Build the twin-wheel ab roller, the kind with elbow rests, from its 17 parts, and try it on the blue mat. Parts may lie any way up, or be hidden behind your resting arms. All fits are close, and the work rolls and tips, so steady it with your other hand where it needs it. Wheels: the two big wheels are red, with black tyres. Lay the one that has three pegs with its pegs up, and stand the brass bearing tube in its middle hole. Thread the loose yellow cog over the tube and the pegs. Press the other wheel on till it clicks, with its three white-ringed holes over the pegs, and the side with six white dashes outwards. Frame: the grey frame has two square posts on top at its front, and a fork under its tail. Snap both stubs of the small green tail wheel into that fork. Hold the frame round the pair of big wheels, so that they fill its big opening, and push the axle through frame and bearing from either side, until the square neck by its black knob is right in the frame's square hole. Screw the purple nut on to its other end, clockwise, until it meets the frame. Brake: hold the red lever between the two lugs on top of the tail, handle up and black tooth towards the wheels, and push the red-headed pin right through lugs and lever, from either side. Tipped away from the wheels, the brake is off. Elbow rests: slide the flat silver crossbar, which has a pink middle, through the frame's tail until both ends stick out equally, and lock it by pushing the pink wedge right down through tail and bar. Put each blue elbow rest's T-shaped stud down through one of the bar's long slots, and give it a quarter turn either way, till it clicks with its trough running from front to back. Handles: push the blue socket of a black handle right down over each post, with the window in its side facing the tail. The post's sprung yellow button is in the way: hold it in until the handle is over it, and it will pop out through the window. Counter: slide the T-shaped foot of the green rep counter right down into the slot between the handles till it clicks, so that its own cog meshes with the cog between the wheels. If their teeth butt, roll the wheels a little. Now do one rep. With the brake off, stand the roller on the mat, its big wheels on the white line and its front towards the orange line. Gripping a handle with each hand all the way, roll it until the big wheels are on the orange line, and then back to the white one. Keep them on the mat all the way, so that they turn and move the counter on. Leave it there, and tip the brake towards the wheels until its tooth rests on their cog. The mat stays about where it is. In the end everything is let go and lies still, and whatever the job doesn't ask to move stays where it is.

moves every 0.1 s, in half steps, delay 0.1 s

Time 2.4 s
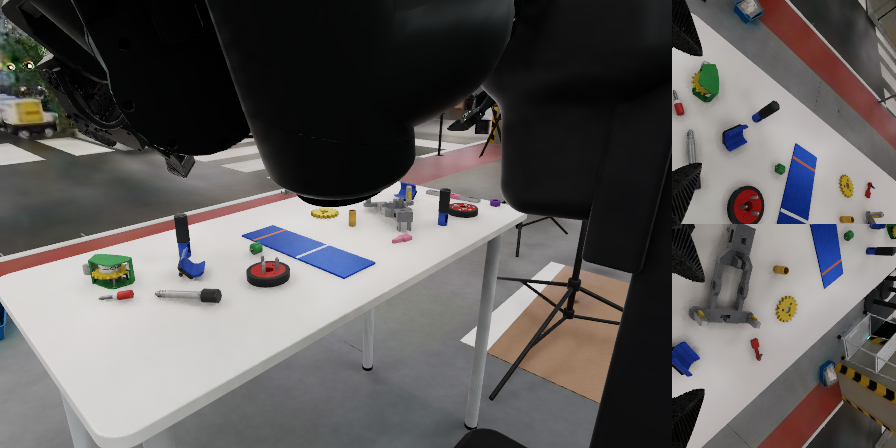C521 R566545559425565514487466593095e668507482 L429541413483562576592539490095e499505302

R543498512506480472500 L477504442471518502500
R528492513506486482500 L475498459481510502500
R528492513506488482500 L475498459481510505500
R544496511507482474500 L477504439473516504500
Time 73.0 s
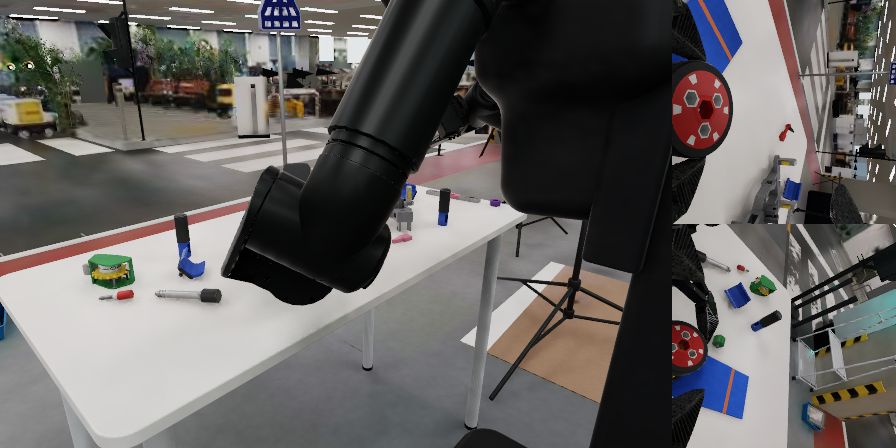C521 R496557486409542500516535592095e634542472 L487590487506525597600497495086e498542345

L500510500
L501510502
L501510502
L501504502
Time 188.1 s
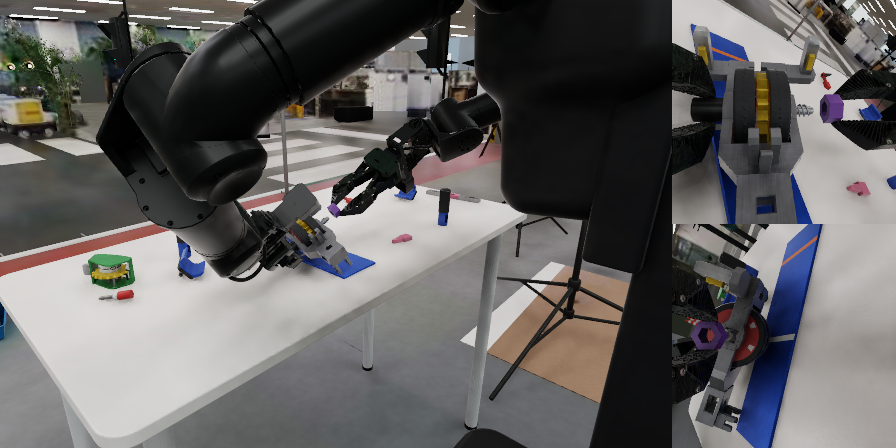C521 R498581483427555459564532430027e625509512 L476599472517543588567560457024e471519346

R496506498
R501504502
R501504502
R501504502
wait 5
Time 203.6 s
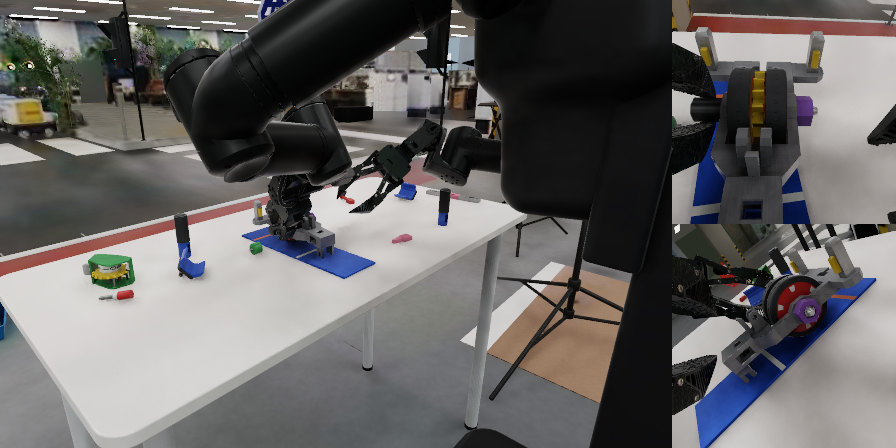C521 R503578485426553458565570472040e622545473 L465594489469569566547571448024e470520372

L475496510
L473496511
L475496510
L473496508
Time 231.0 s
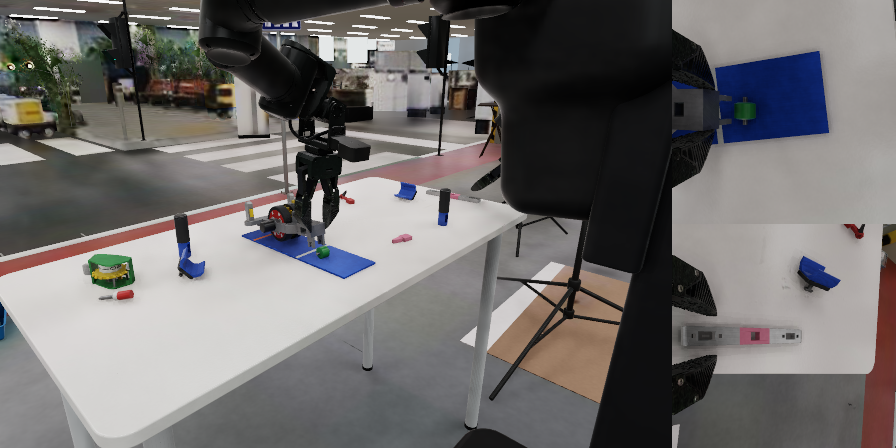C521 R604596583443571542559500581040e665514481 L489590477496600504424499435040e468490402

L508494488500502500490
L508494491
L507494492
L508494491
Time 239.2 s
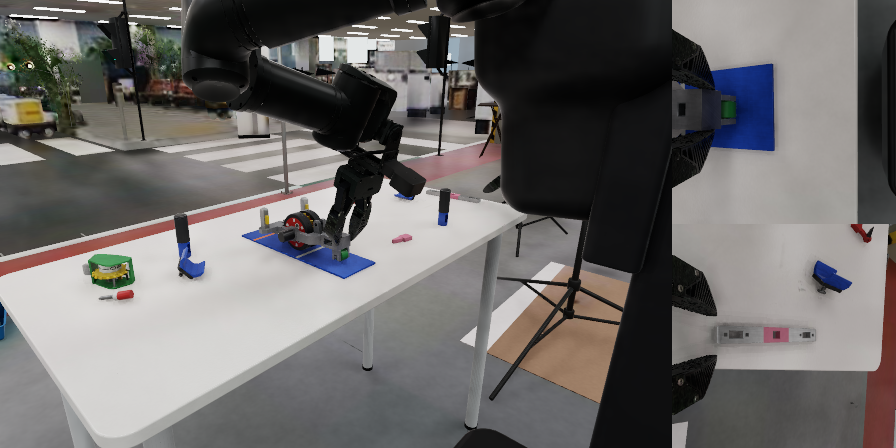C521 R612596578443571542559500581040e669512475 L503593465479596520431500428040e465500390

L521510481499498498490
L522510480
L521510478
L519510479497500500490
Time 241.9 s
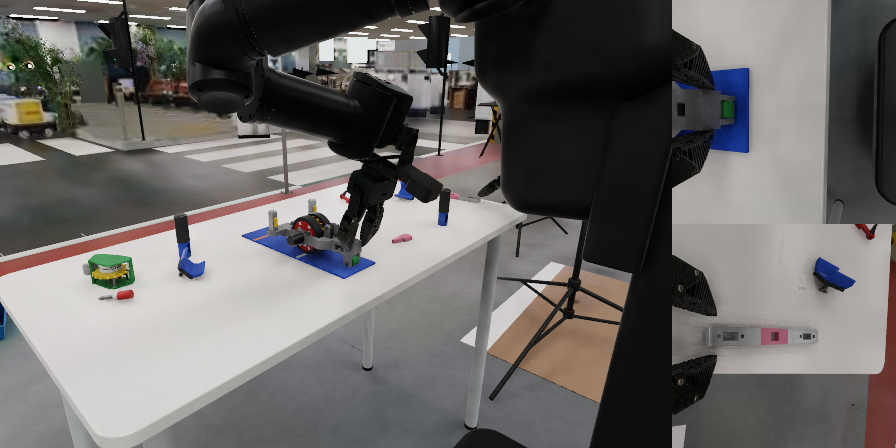C521 R609599580443571542559500581040e666514478 L509594461479596520432500426040e466504390

R491510507
R491510507
R491510507
R491510507
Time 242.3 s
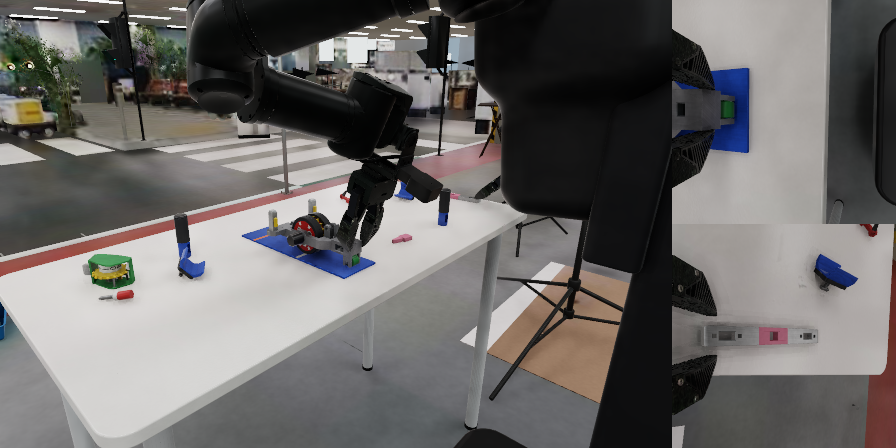C521 R607602581443571542559500581040e664516480 L509594461479596520432500426040e466504390

R492506506
R495502504500500500461
R500498503500500500461
R501498502500500500470
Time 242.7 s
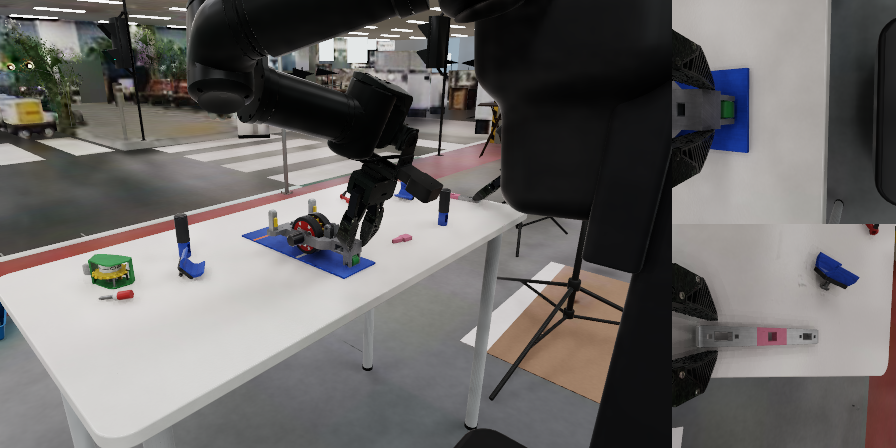C521 R606603582443571542559500581026e663516481 L509594461479596520432500426040e466504390

R500500500500500500480
R500500500500500500479
R500500500500500500479
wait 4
R496454501500494500490
R493408501500488500490
R463384511503474500490
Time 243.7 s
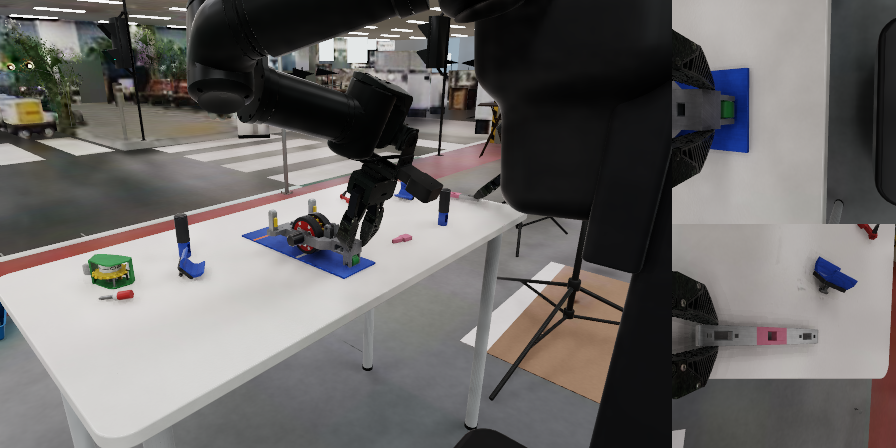C521 R606598581442572539557501582022e664514482 L509594461479596520432500426040e466504390

R440394512503466500490
R415414506503462500490
R402428502503462500490
R410452487503468500490
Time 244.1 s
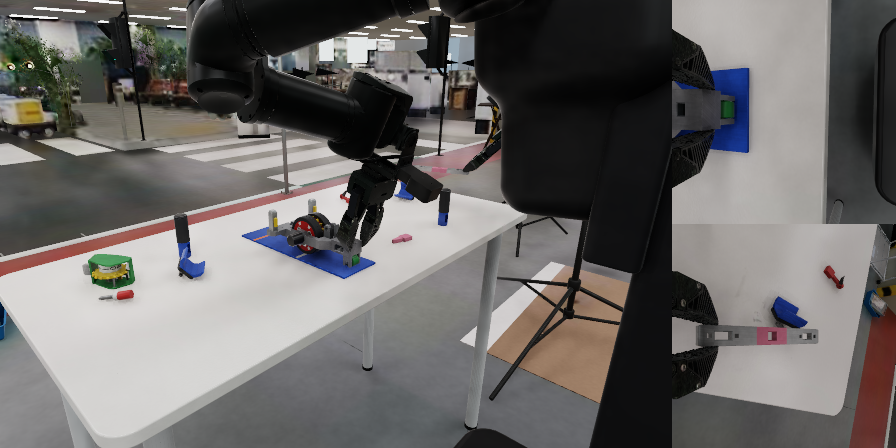C521 R593579581434571525536501593022e665504489 L509594461479596520432500426040e466504390

R429470475503474500490
R435482460500476500490
R453486473500484500490
R455486469501484502490
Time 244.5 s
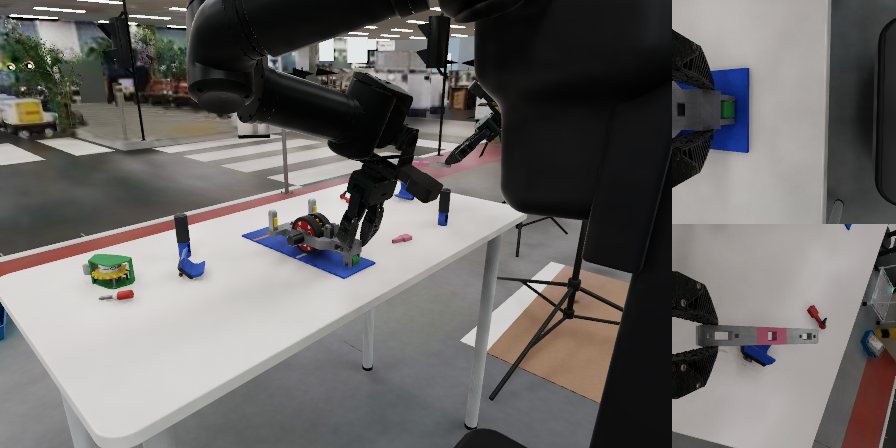C521 R579574577431571514519500598022e662500495 L509594461479596520432500426040e466504390

R449490456500480500490
R440490448500476500490
R457490465501482502490e492502506
R462494461501482502490e494506505
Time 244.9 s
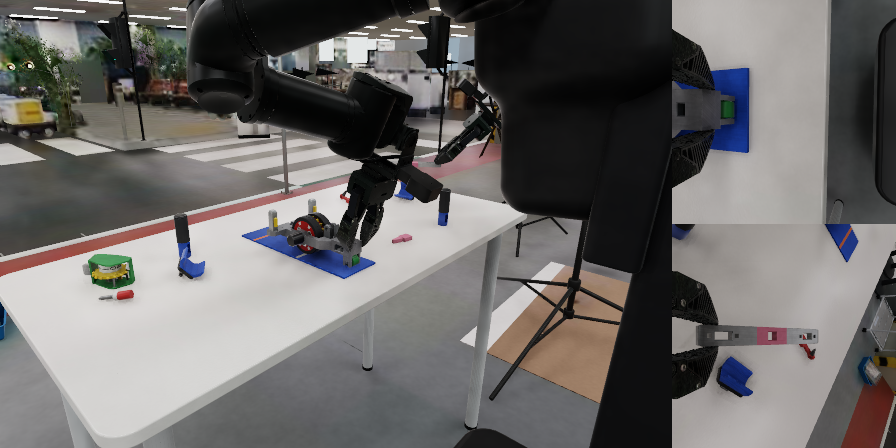C521 R570572569430572505506500600022e660498498 L509594461479596520432500426040e466504390

R453496451500480503490
R445496441498476501490
R462494461500484500490
R463494460501484502490
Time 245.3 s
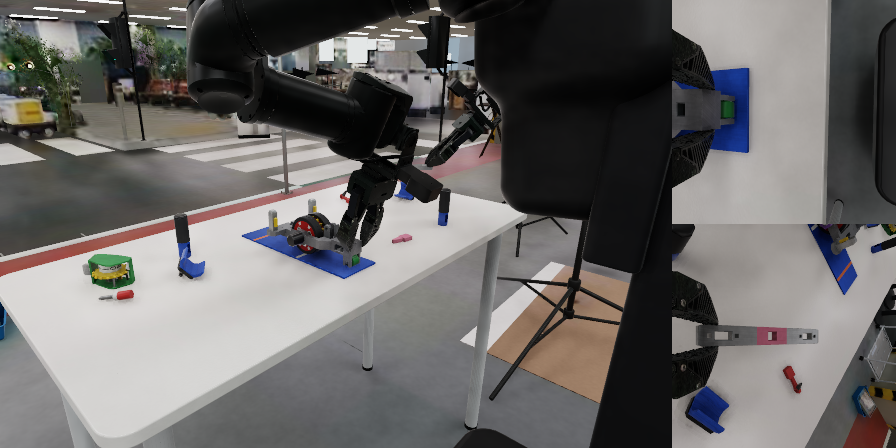C521 R562572559430571495493501600022e658498499 L509594461479596520432500426040e466504390

R459500448501478502490
R450500437501474502490
R465498459501484502490
R465500456501484502490
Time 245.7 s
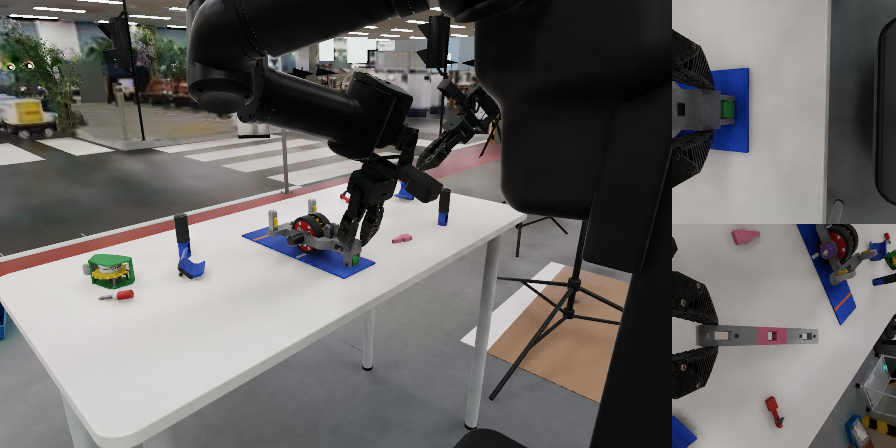C521 R555573550431571486480500598022e656499501 L509594461479596520432500426040e466504390

R462506443500480500490
R454508432498476501490
R467504455500484503490
R473508453500484503490
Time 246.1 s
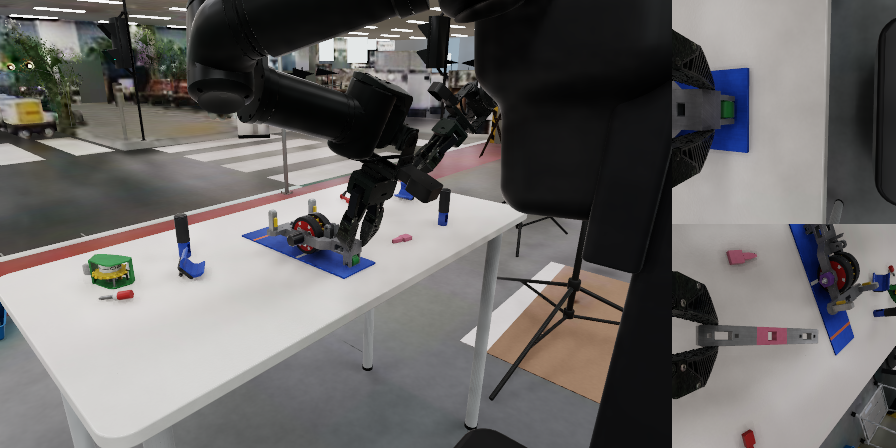C521 R548574540434572477467500594022e654502502 L509594461479596520432500426040e466504390

R474518442498478501490
R470522427498476501490
R476514450500484503490
R488520453500484503490
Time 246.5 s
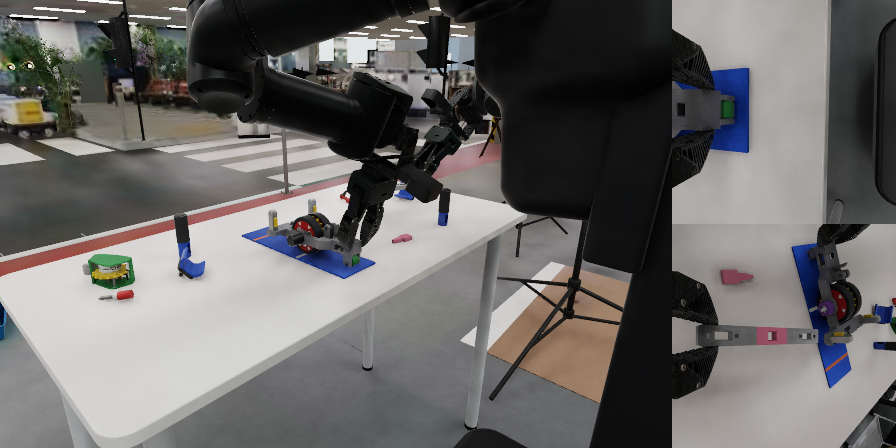C521 R544578529438572468455500589022e651506501 L509594461479596520432500426040e466504390

R498534446500480503490
R502544435498478501490
R501532456497484500490
R495528455497484500490
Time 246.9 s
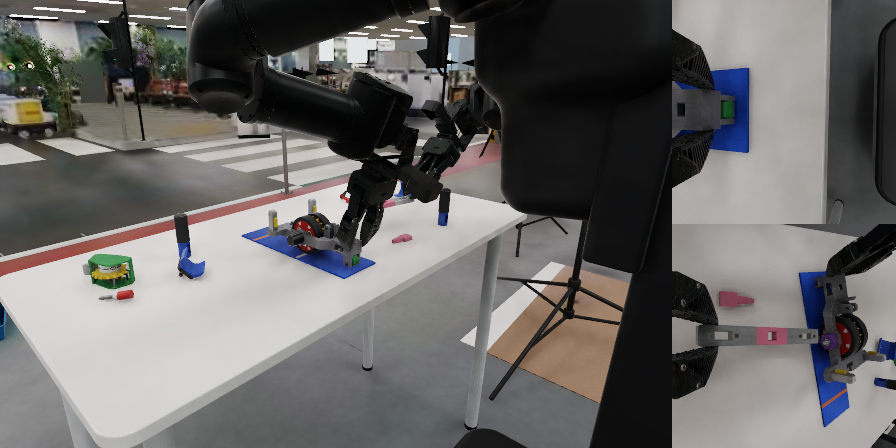C521 R544585519442571460443500582022e650510500 L509594461479596520432500426040e466504390

R490530449500480503490
R489532438498480501490
R491526453498486501490
R483512462500488503490
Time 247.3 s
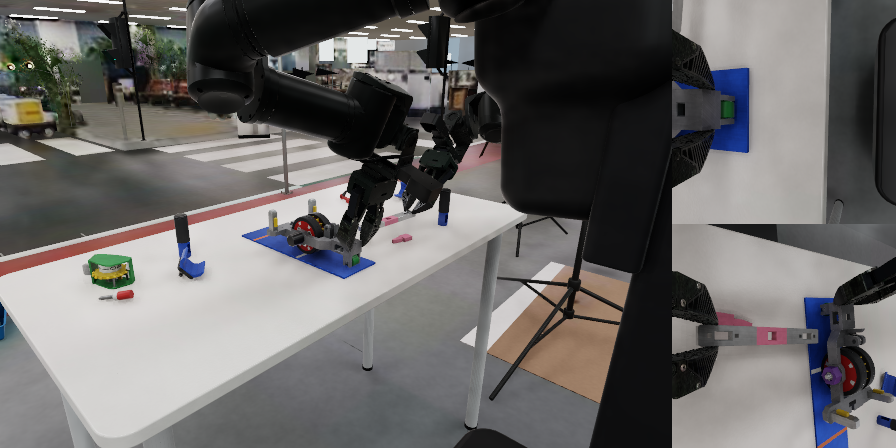C521 R544591509448571453433500574022e647514499 L509594461479596520432500426040e466504390

R479506468498492501490
R478500472498492501490
R480498475500494503490
R482498481500496503490
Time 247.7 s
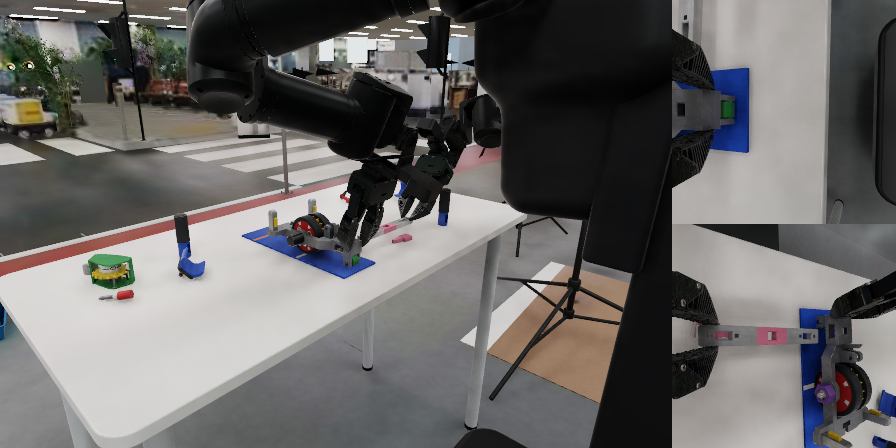C521 R541593504451571450429500570022e645517498 L509594461479596520432500426040e466504390

R486500483500496500490
R486500483500496500490
R486498483498494501490
R486498483
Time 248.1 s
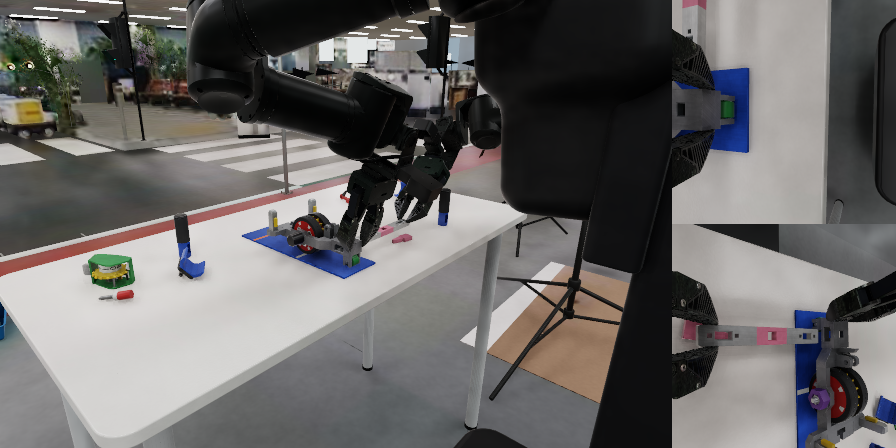C521 R539593501452571449427500569022e644519498 L509594461479596520432500426040e466504390

R488498489
R492498493
R493498495
R496498495
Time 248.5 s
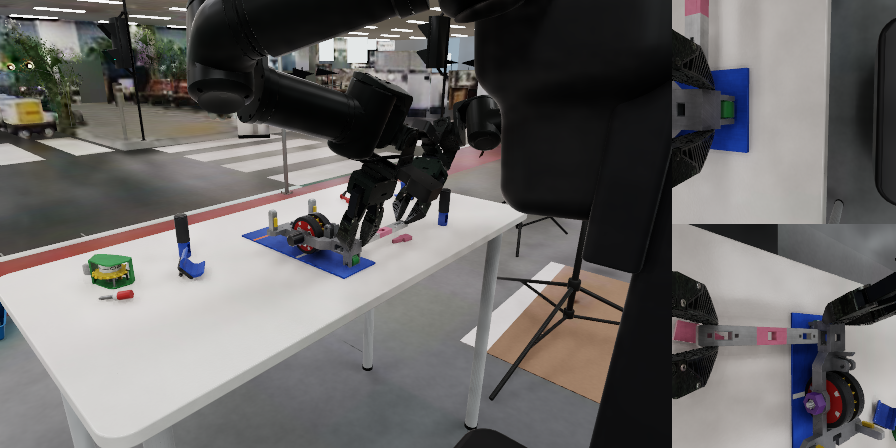C521 R538594500453571448426500568022e643520498 L509594461479596520432500426040e466504390

R496498495
R496498495
hold
hold
hold
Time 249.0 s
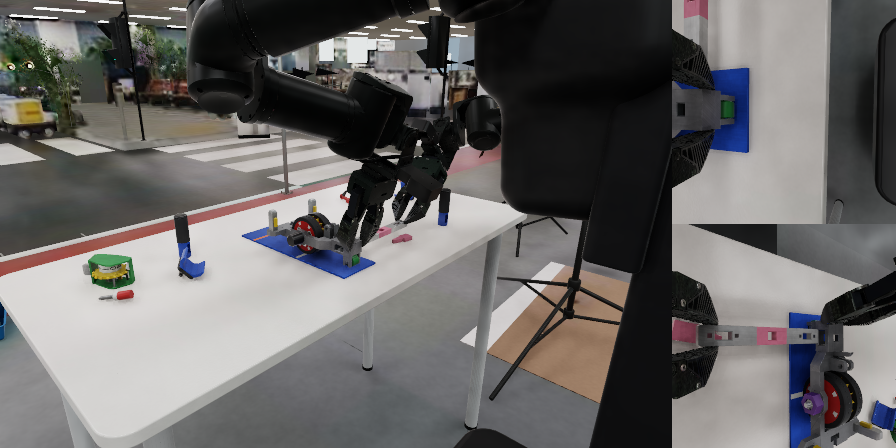C521 R537593499452571448426500568022e642520498 L509594461479596520432500426040e466504390

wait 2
R494500499501500502490
R490498497
R493498498
R497498500
hold
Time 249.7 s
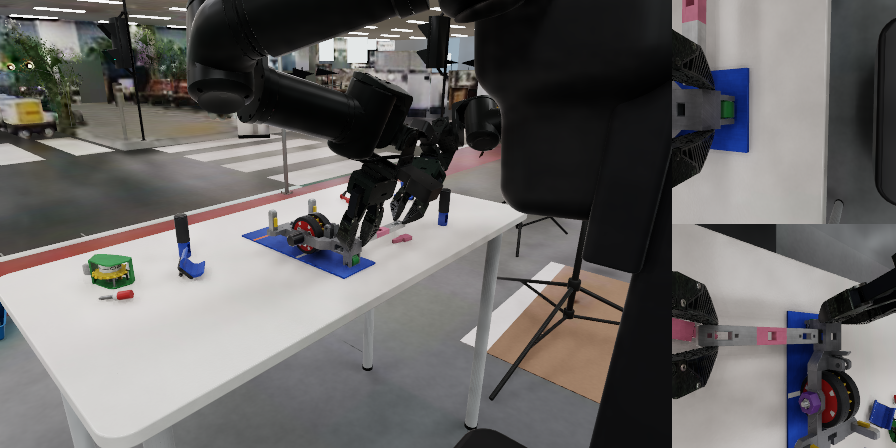C521 R536593499452571448426499568022e642520498 L509594461479596520432500426040e466504390

hold
R497500500498498501490
R496498498
R495500497
R495500497
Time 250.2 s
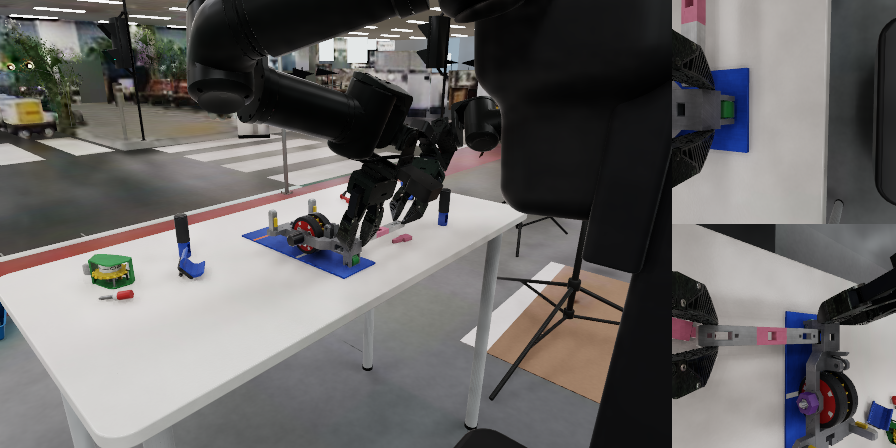C521 R536593499452570448426499567022e641521498 L509594461479596520432500426040e466504390

R491498492
R490498490
R490498490
R490500490
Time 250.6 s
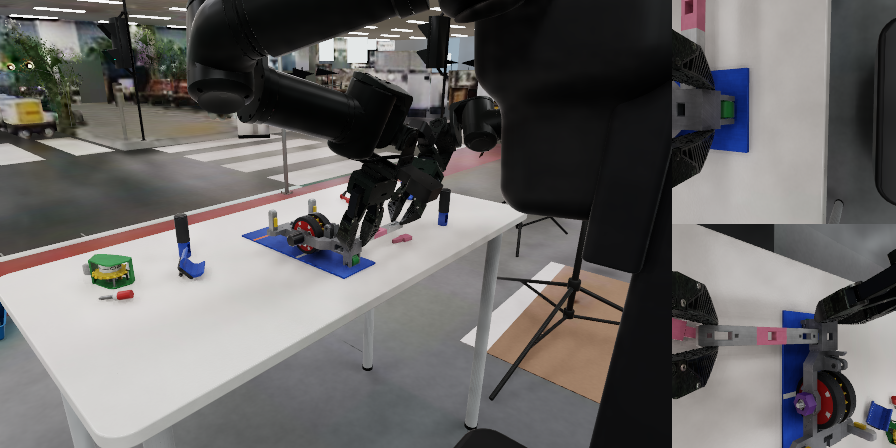C521 R534593497452570448426500567022e641521498 L509594461479596520432500426040e466504390

R494498492
R498498497
R500500500
hold
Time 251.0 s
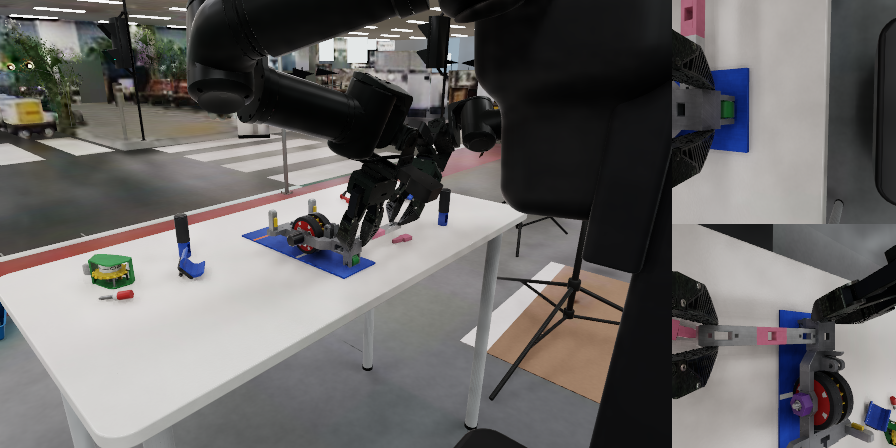C521 R533593496452570448426499567022e640522497 L509594461479596520432500426040e466504390

R494498492
R489498486
R486498483
R491498489
R493498491
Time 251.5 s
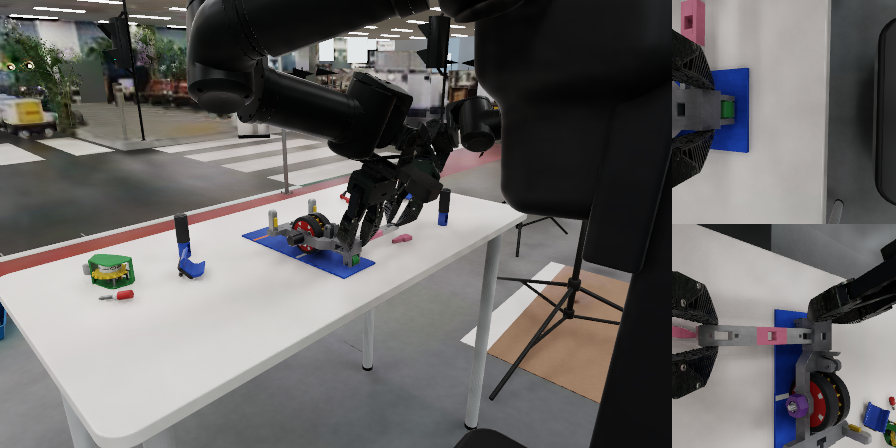C521 R532593494452570448426499567022e640522497 L509594461479596520432500426040e466504390

R491498489499500498490
R489498486
R487496487
R493496491
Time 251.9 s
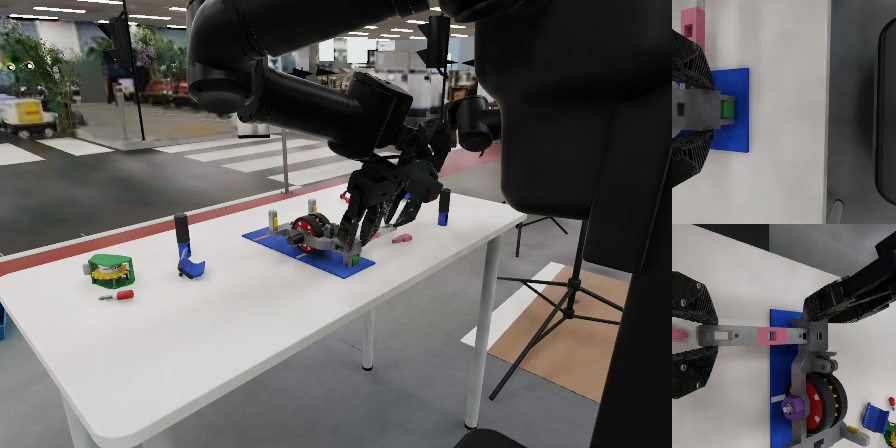C521 R530593493452571448426500568022e639523497 L509594461479596520432500426040e466504390

R496498495
hold
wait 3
R487498487
R478500476
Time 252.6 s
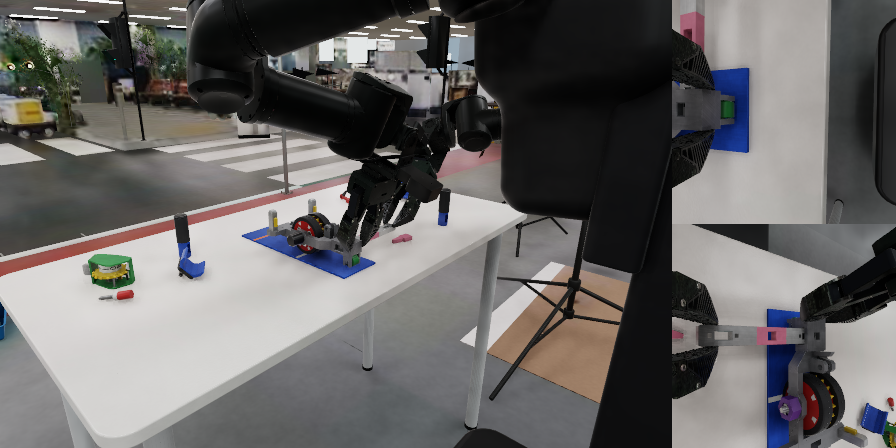C521 R529593492452571448426500567022e638524497 L509594461479596520432500426040e466504390

R474498470
R474498470
R474498470
R474500470
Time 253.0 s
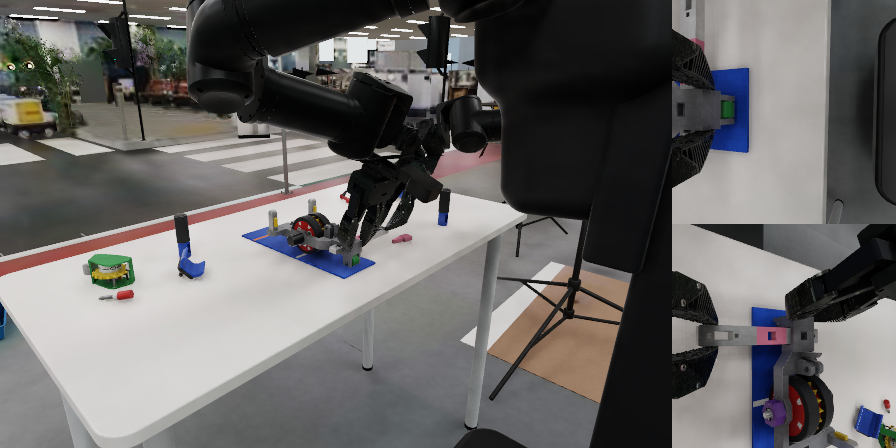C521 R524593486452571447426500567022e636526496 L509594461479596520432500426040e466504390

R476500473
R480498478
R483498482
R491500489
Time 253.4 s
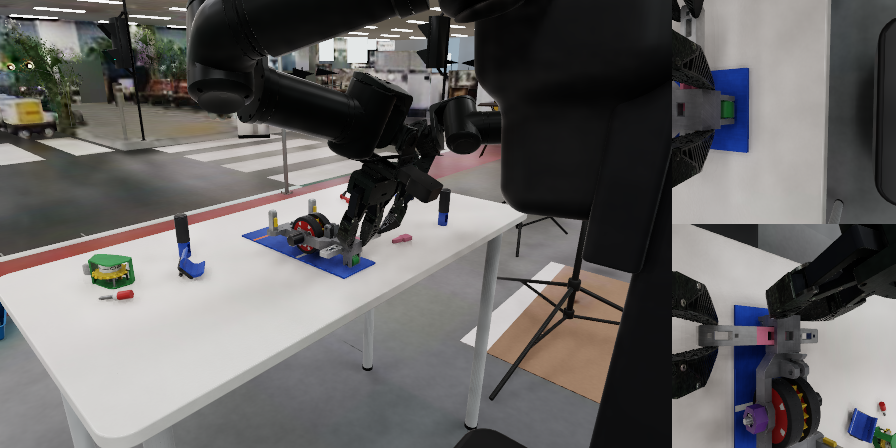C521 R520593482452570447426500567022e633528495 L509594461479596520432500426040e466504390

R493500491
R491500489
R490500487
R490500487
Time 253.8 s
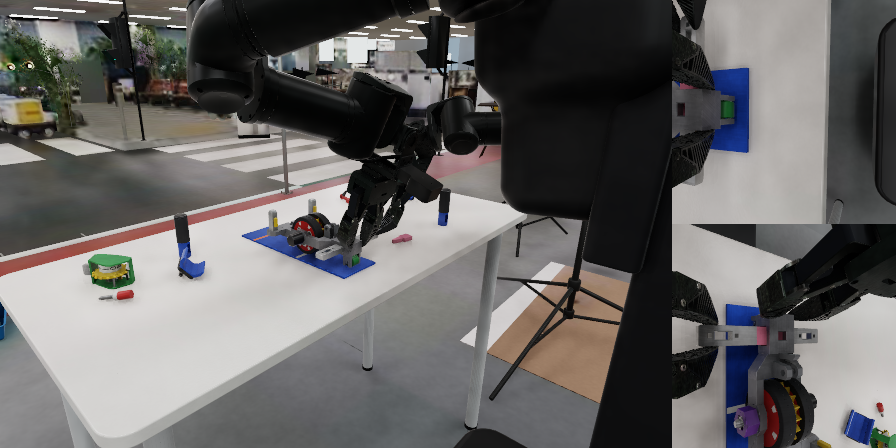C521 R518593480452570447426500567022e631529495 L509594461479596520432500426040e466504390

R490500487
R494500492
hold
hold
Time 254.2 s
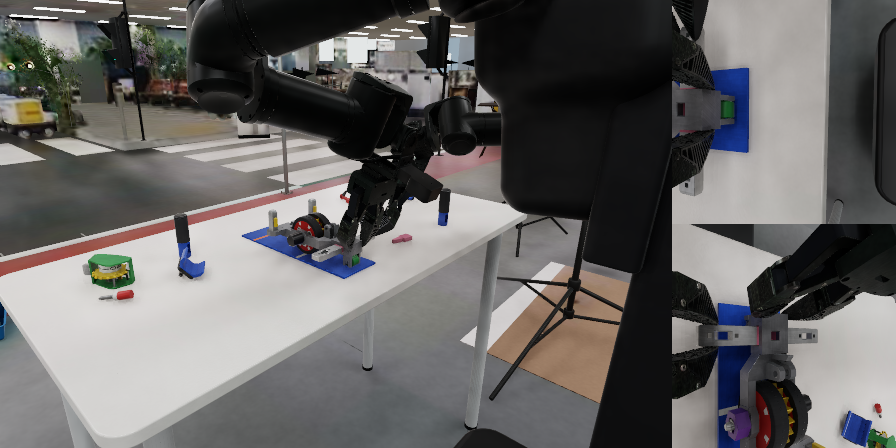C521 R517593478452570447426500567022e630530494 L509594461479596520432500426040e466504390

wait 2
R500500500498500501514 L498500501501500502514
R500500500498500501511 L498500501501500502511
R500500500500500500509 L500500500500500500509
hold
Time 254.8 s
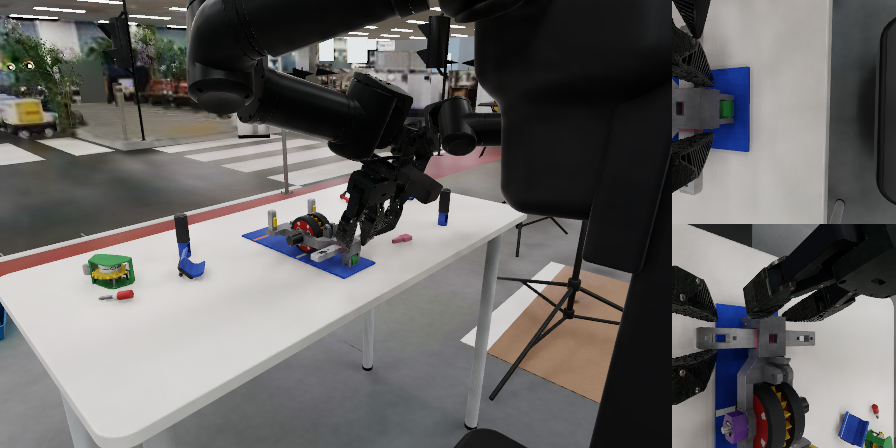C521 R516593478452570447426500567030e630530494 L508594461478596520432500426047e466504390

hold
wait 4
R515480516 L508466494502496496500
R529460533 L517432486501494492500
R529458543498516504500 L519432498502486480500
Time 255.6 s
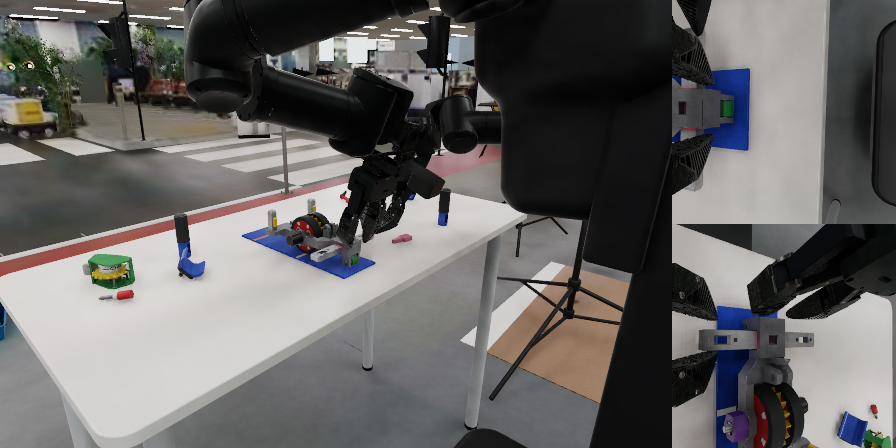C521 R518590479452570446426500567031e632529494 L510591459480596519434501425049e465503389

R523466538495532509500 L517450512504478473500
R528476532493536511500 L514472524505474471476
R529478536493536511500 L521484529504476469476
R525478541493536508500 L515496534502474470481
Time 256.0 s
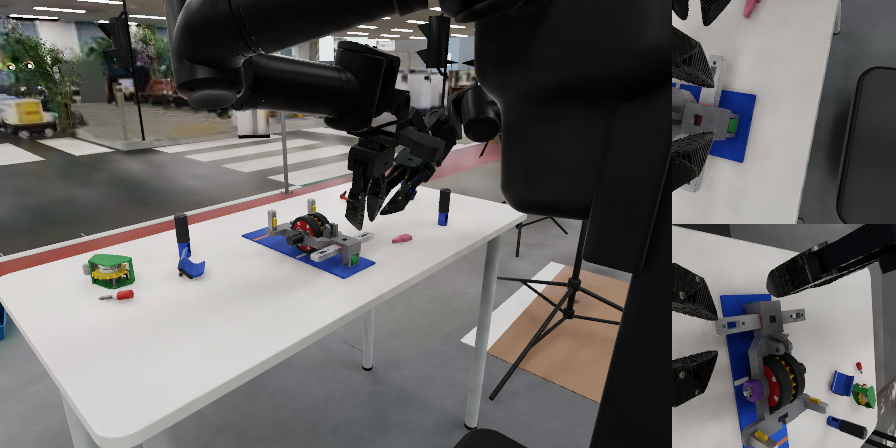C521 R522582487436563456442498581031e644525492 L514582462496598519447514417039e463502385

R524478543492538506500 L514502537500474472492
R521476545494538505500 L513508536500474472500
R522478547494538505500 L514508537500474472500
R519476549494538505500 L512510534499472473500
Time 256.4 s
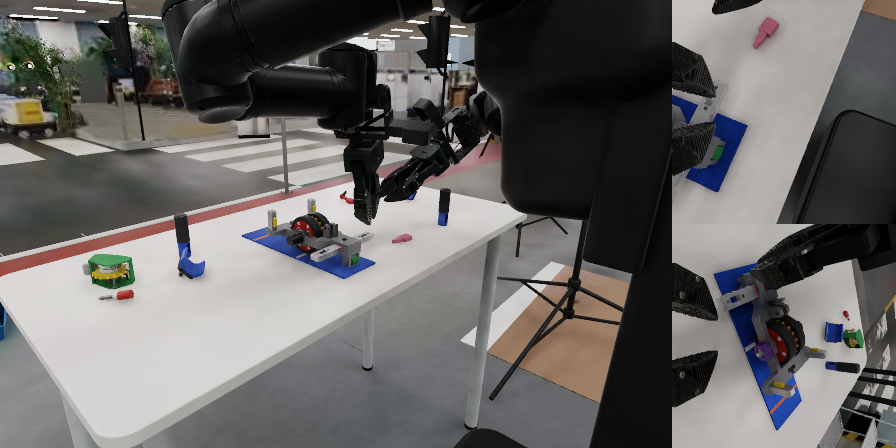C521 R525577497423558473466500594031e654522486 L518582469513597521467524409026e465506384

R520478551492538503500 L512512534499472473500
R518474555494538499500 L513514533498474471500
R518474558496540498500 L513514533498472471500
R516468562496538498500e497526464 L513514533499472473500
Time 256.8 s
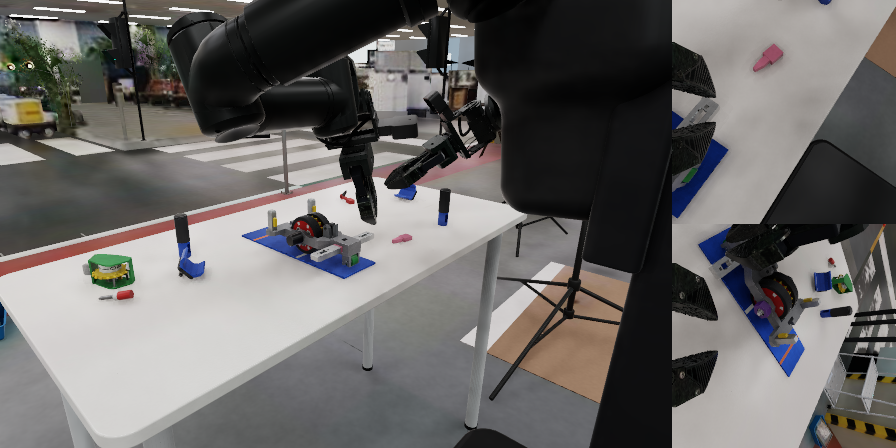C521 R529573508418557493494503600031e658523479 L520584476527593524490528404025e467512383

R517470563496538495500 L515516529496472473500
R507476541499524498500 L508510517498484484500
R504472540502520499500 L508510517498484484500
R512476557501528492500 L513510523497480480500
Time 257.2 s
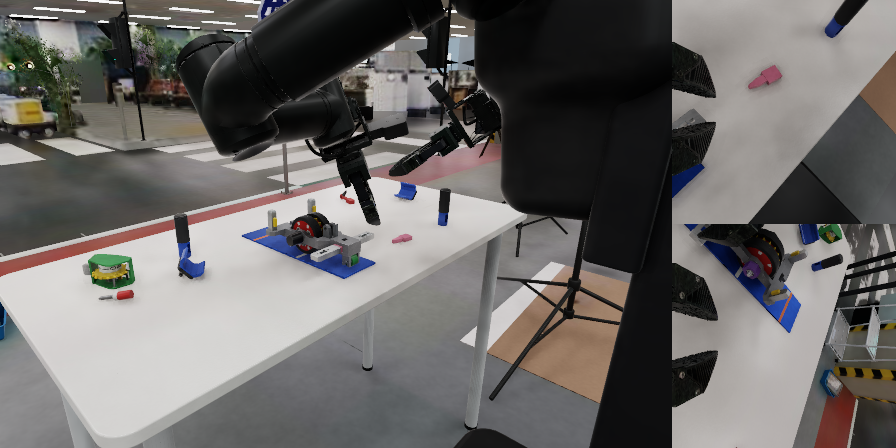C521 R532568518420559510516505599031e656528474 L523587482538588528510526404025e471517383

R506472549502522496500 L508512517498484484500
R505468547503520495500 L511510517498484484500e520528499
R514474556503524488500 L512512518495480481500e523532500
R505464555505520491500 L514512517495482481500
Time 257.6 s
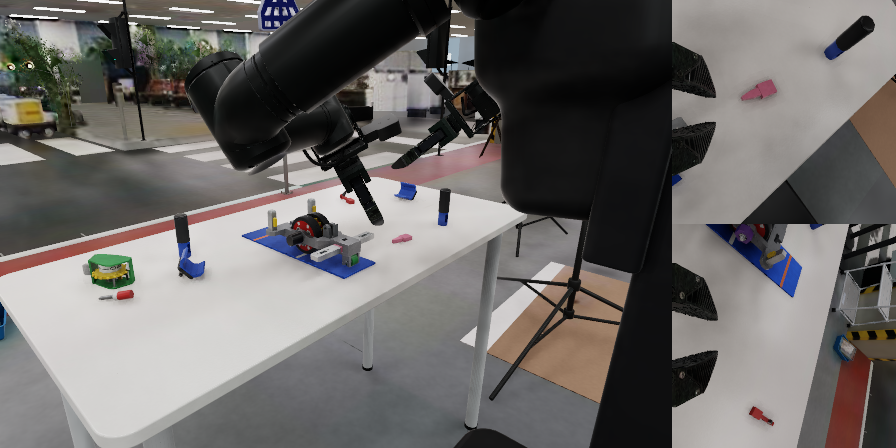C521 R536566528428565524533503594031e650532475 L524588486544584532525522406025e474522383

R495474529504510499500 L514514517495480481500
R493488508 L516518523494474477500
Re513484513 L519520521493472475500
Re518480516 L517520518493476478500
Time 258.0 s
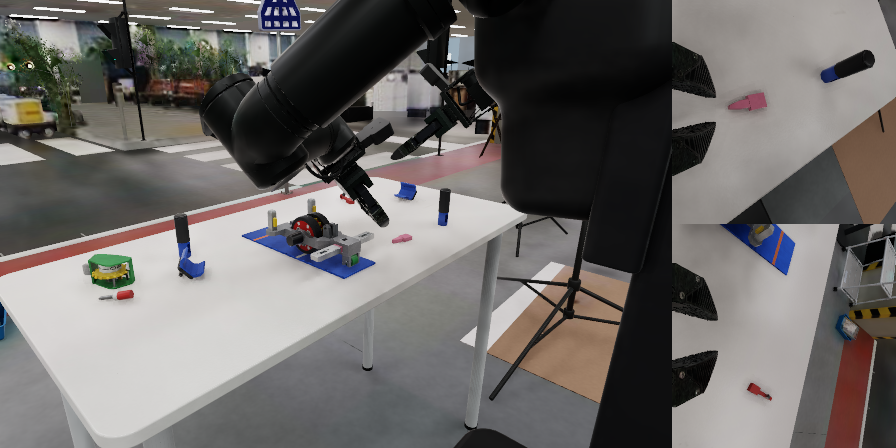C521 R535561534430565530540500592031e645535478 L527591490551578537543514411025e478527384

R507506502 L514514512495484484500
L512512508496488488500
L511510507497490490500
L509512505497490490500
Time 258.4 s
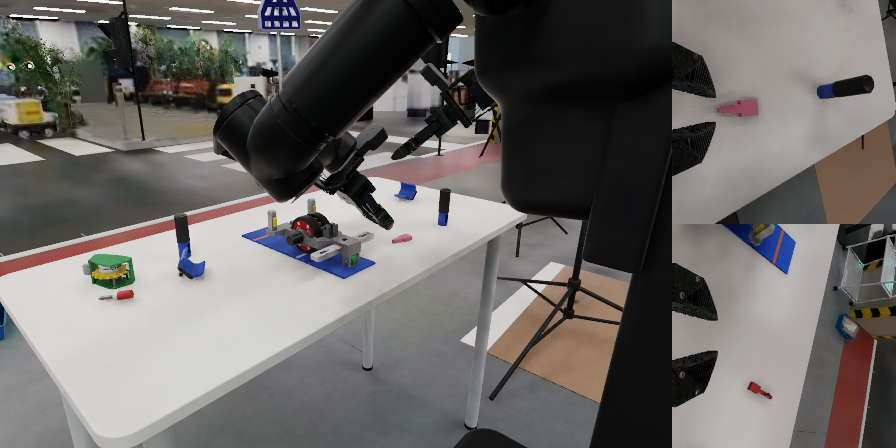C521 R536562534431566530540500592031e647533479 L530594493555573540554506416025e482531384

Re514480517 L509512505495492491500
Re514480517 L509512505497492492500
R505502503 L508508507498492494500
L506506501499496496500
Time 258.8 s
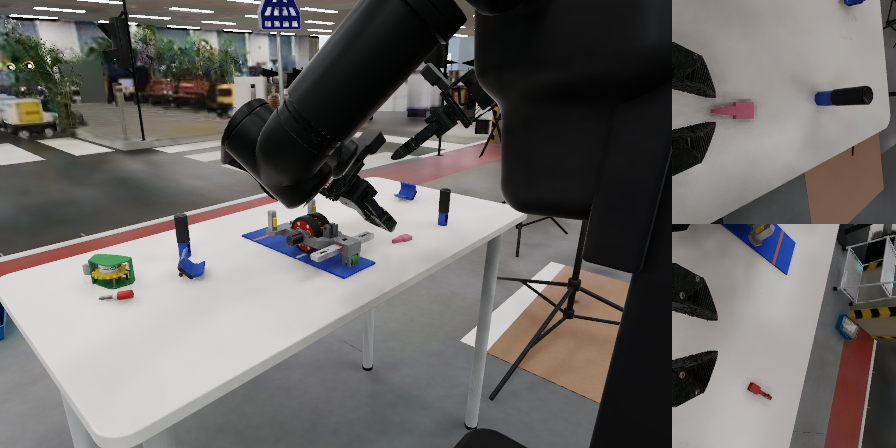C521 R536562534431566530540500592031e648531481 L531596494556571542559501419025e485533384

L503500500
L503500500
hold
hold
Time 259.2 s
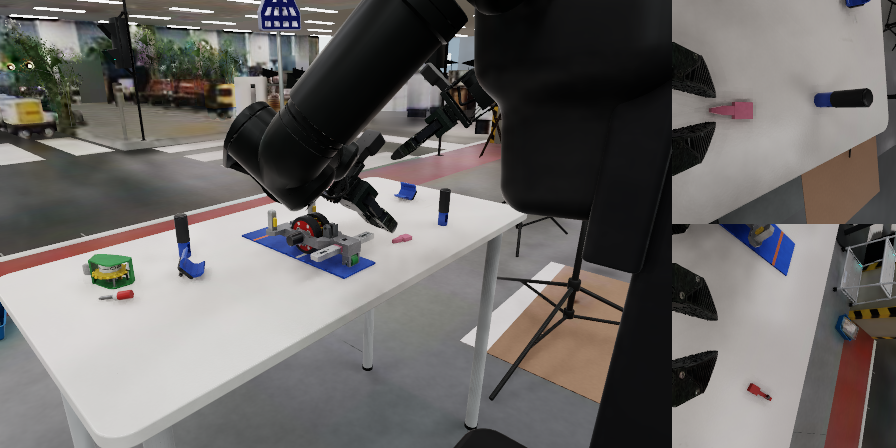C521 R536561533431566530540500592031e648531481 L532596494557571543560501420025e485534384

hold
hold
hold
L511510507
L518518513
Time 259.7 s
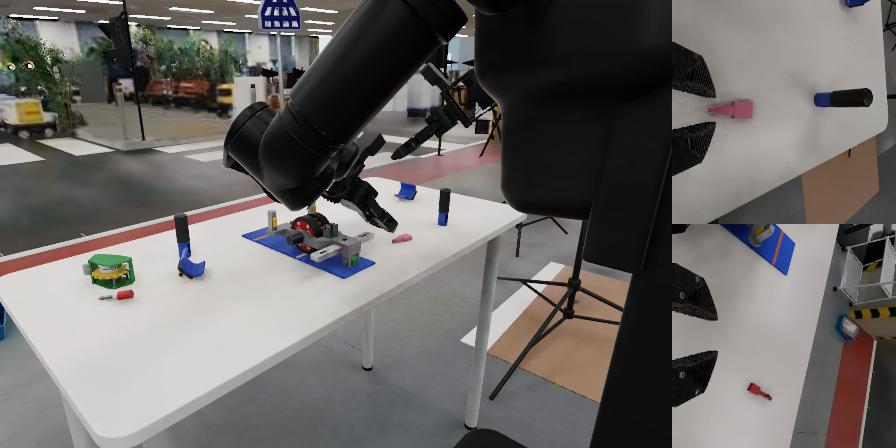C521 R536562534431566530540500592031e649530481 L532597495557570543560500420025e486534384

L522520511498500501500
L512514506
L509512505
L508512507
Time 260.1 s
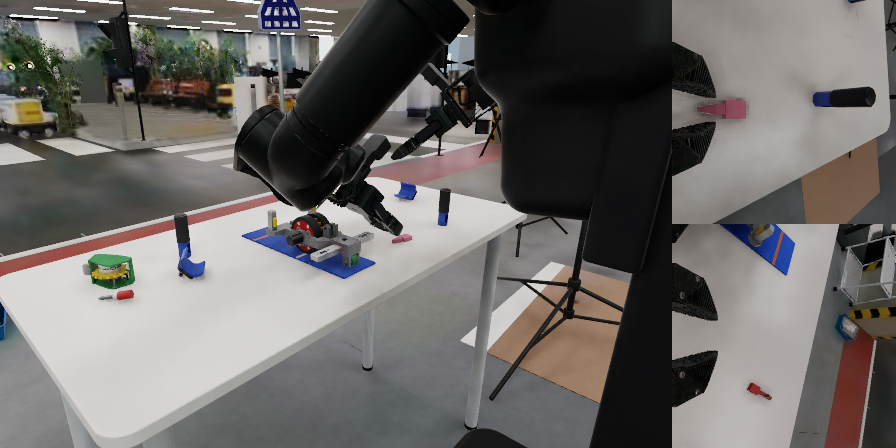C521 R536561534431566530540500592031e649530481 L535599497556571543560500420025e488535387

L511512504
L509512505
L509512505
L509512505
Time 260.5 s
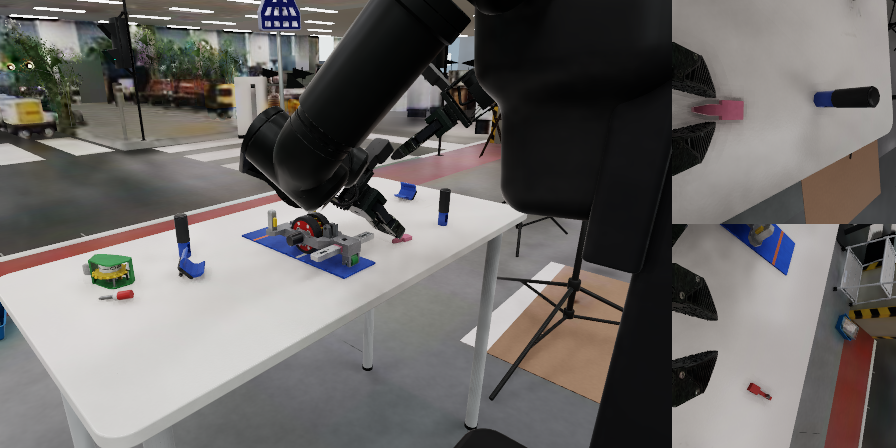C521 R536561534431566530540500592031e649530481 L537602498556571543560500420025e490535388

L507510502
L503506500500500500474e492494503
L500502500500500500474e491492502
L494500499500500500482
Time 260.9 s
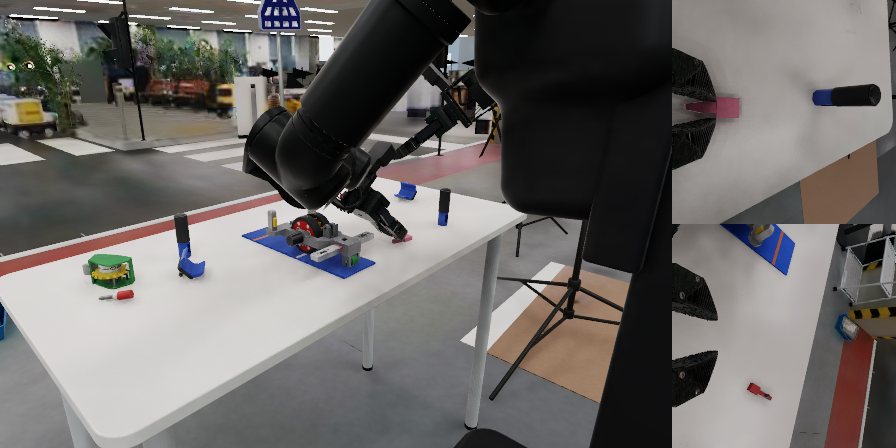C521 R536561534431566530540500592031e649530481 L539603499557570543560500420015e490535389

L494502499500500500489
L494502499500500500489
L497500500500500500489
hold
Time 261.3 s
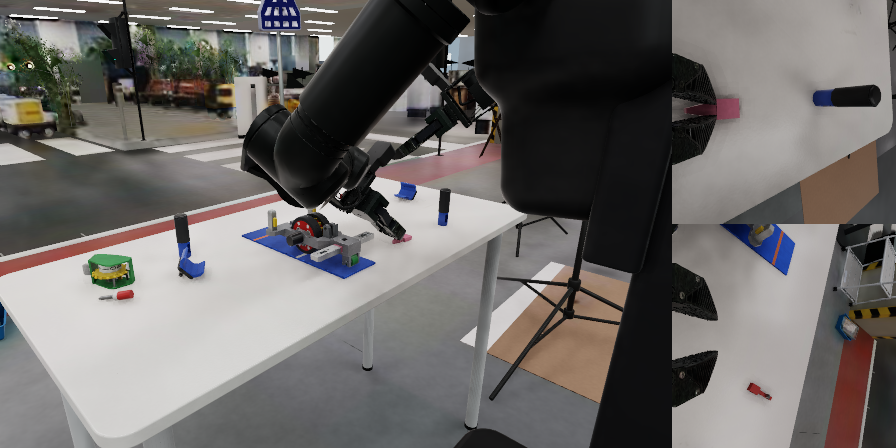C521 R536561534431566530540500592031e649530481 L538603499557570543560500420012e490535389

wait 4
R491498476505484503505 L500472500
R484496454510470510505 L500442500503500500490
R491504443511468507500 L489422496514500502490
R496510447507472505500 L478426485524500501490
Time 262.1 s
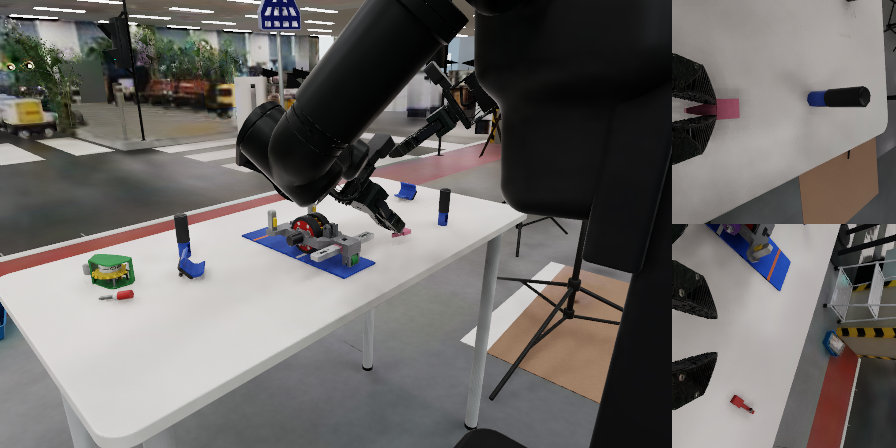C521 R533559529424560524528497596035e655526481 L537596498556570544561501420012e487534387

R492506455507476505500 L471438477523498500490
R492506458507476505500 L471448470523498500490
R491504456508476507500 L463450466523500500490
R493506459507476505500 L458458460523500500490
